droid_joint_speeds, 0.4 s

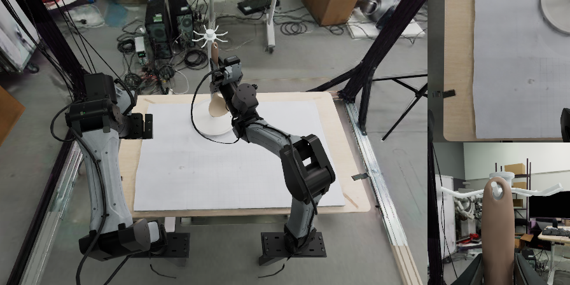R joints 28 107 73 53 3 -1, 500 31 359, 86 40 31, 43 -91 0, 24. L joints 13 76 99 -85 6 10, 270 273 312, 48 0 -88, 2 -100 1, 98. Camera -128 35 897, 51 1 -86, 0 -100 -1

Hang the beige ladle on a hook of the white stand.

[0.00, -0.06, -0.06, 0.02, 0.01, 0.01, 0.49, 0.00, 0.00, 0.00, 0.00, 0.00, 0.00, 0.00]
